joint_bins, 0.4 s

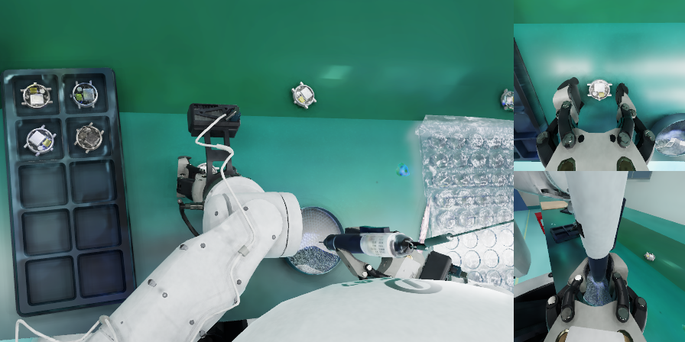R joints -127 -44 78 -97 -91 -22 -49, 184 -166 121, 53 85 -6, 85 -52 4, 29. L joints 85 -90 -42 -91 89 47 -61, 302 13 12, 42 1 -91, 1 -100 -1, 61. Camera 144 205 865, 18 -30 -94, -6 -95 30

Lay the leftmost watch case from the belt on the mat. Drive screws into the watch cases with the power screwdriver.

128 128 128 128 128 128 128 0 136 133 118 117 135 82 123 133
